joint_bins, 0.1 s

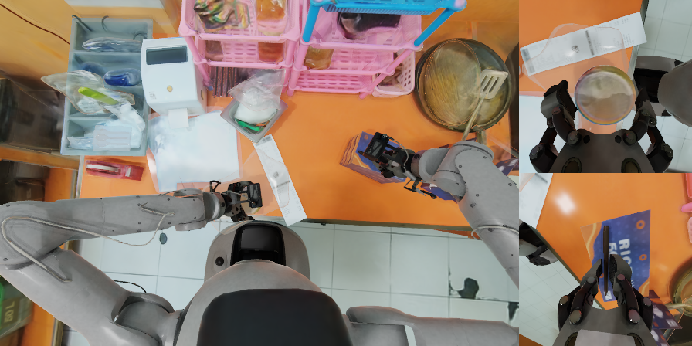R joints 78 -35 -85 -103 8 -39 38, 407 -339 175, 19 32 -93, 87 -50 0, 11. L joints 146 47 -127 -132 9 3 -11, 272 43 85, 11 -61 -78, -98 -17 0, 108. Camera 285 13 931, 10 0 -100, 4 -100 0

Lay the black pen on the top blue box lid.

128 128 128 129 129 126 128 52 128 128 127 128 128 129 127 255
